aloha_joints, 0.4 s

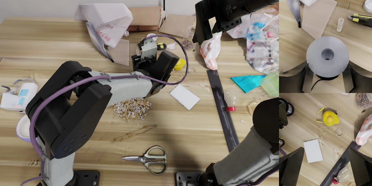R joints -5 111 124 -68 -22 -30, 452 -224 263, 56 33 -76, 53 -85 1, 86. L joints -43 122 79 8 -62 -31, 462 -3 93, 88 38 -28, 39 -92 -1, 50. Camera 56 -3 554, 48 0 -88, 1 -100 0
[-0.753, 2.127, 1.373, 0.131, -1.076, -0.547, 0.57, -0.082, 1.940, 2.165, -1.192, -0.389, -0.523, 0.99]

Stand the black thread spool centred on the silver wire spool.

[-0.753, 2.127, 1.373, 0.131, -1.076, -0.547, 1.00, -0.071, 1.920, 2.117, -1.133, -0.347, -0.458, 1.00]
